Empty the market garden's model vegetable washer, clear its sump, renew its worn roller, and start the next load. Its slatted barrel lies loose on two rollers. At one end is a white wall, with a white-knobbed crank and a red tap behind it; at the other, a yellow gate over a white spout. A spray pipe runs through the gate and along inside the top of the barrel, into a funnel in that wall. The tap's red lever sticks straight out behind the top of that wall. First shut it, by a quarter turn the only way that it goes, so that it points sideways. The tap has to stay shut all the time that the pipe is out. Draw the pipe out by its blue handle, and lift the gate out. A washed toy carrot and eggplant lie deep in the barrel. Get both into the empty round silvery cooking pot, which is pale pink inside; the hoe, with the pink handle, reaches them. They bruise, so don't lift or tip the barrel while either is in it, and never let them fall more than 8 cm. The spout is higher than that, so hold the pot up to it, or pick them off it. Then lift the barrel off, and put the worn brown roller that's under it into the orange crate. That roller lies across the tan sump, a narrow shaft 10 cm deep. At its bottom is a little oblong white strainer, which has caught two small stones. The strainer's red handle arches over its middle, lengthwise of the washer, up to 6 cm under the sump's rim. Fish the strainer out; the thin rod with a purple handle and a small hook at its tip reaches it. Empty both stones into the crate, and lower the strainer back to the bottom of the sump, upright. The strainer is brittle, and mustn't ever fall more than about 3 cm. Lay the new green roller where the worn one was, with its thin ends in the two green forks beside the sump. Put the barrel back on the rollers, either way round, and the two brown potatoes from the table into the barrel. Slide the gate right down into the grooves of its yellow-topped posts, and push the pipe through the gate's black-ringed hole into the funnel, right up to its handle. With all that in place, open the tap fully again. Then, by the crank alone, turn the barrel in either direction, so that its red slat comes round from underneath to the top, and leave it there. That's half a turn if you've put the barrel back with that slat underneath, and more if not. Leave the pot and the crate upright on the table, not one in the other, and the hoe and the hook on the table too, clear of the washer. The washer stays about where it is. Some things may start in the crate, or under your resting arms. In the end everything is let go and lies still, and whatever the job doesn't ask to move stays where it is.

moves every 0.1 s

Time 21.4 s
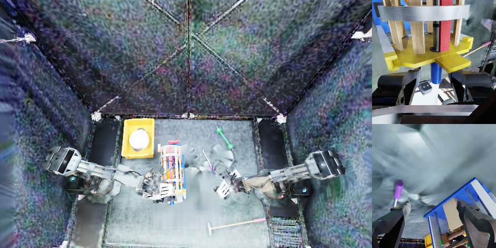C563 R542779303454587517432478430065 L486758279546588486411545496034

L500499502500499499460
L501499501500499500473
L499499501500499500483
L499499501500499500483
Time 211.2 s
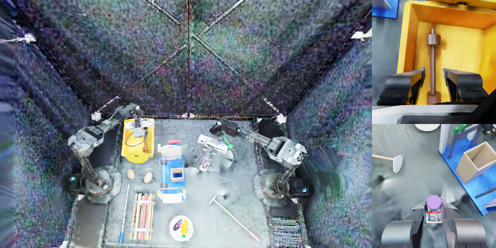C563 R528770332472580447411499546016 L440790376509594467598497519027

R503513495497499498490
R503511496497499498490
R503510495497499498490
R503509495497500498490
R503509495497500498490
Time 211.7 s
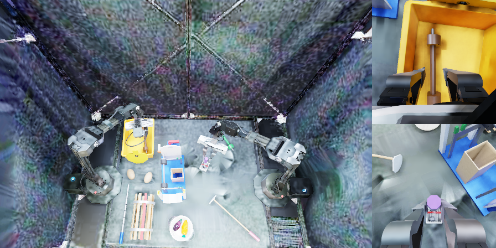C563 R528771332472580447411499546016 L440790376509594467598497519027

R503509495497500498490
R503508495498499498490
R504508495497499498490
R504508495497499498490
R503508495497499498490
R503508495498499498490
R503508495497499498490
R503508495497499498490
R503507496498499498490
R503508495498499498490
R503508495497499498490
R503508495497499498490
R503508496498499498490
R503507496498499498490
R503508496498500498490
R503508495497499498490
R503508496497499498490
R503507495497499498490
R503507495497499498490
R503507495497499498490
R500508491498499498490 L500500500500500500537
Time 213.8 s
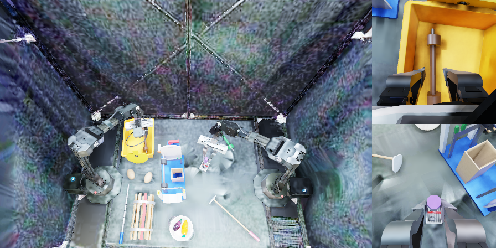C563 R528771332472580447411499546016 L440790376509594467598497519034

R498507486497499498490 L500500500500500500537
R497503483497499498490 L510492499501503499524
R496499480497499498490 L519485498503507498505
R498488483498499498490 L535474495505512497500
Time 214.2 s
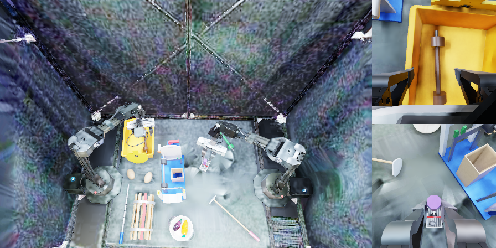C563 R527770329472579446411500546016 L444787375509595469599495514064

R499477487 L545468493507515497500
R499469490 L551465491508517496500
R500466492 L552464491509518496500
R505471496 L546468493509516496500
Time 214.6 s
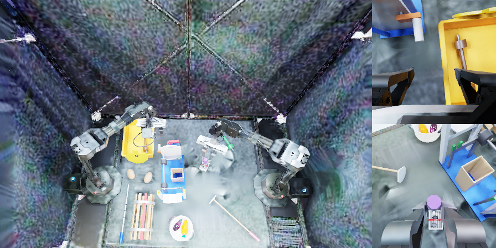C563 R527760328472579446412501547016 L462774372508597476599490493064

R510477499499497499490 L541474494508513497500
R513481504499497499490 L537481496507511498500
R510489504 L523489498504507499500
R517491511 L524491497505507499500
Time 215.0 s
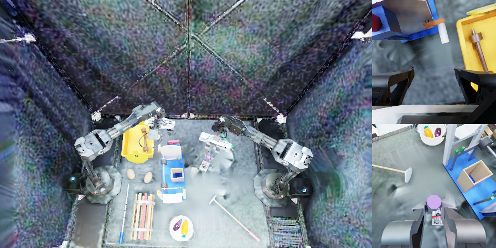C563 R530754329474580445411501545016 L473766370509598483597488480064

R526492515499497499490 L529489497507509498500
R533491521499497499490 L535487494508511498500
R535492523499497500490 L538489492509511498500
R535494522499497500490 L538490493510510498500
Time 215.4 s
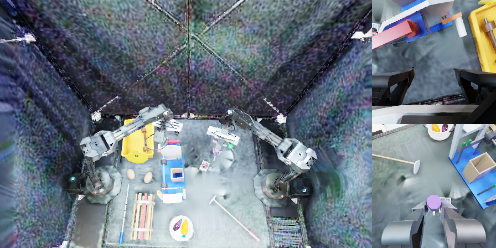C563 R541750336475580445409501542016 L485761367510599491594487467064

R534495521499497500490 L538491494511510498500
R529497517498498499490 L538493493512509498500
R523498513 L540495492512509498500
R517498509499498500490 L537496492512508498500
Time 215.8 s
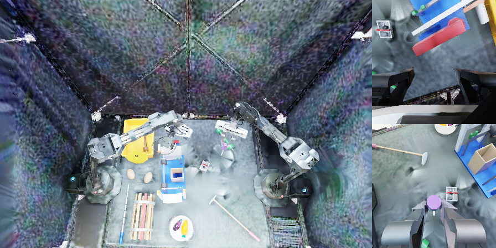C563 R551749343476579444409502541016 L498758364512599503589490455064

R511499504 L537498490512507497500
R505500501 L538500489513507497500
L536501488513507497500
R500502499 L535505485513505498500
